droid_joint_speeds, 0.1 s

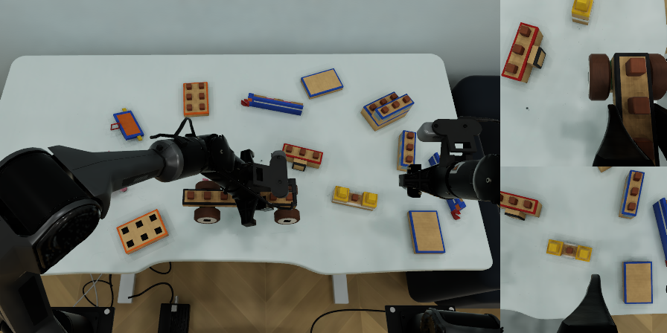R joints -6 72 -34 6 35 -10, 255 -317 205, 34 1 -94, 0 -100 -1, 62. L joints -43 115 -63 -42 29 78, 247 -33 130, -1 -50 -86, -100 -2 3, 31. Camera -3 6 854, 40 -1 -92, 0 -100 1

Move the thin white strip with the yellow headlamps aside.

[0.00, 0.00, 0.01, 0.00, -0.01, 0.00, 0.37, -0.13, 0.42, -0.18, -0.40, -0.28, 0.11, 1.00]
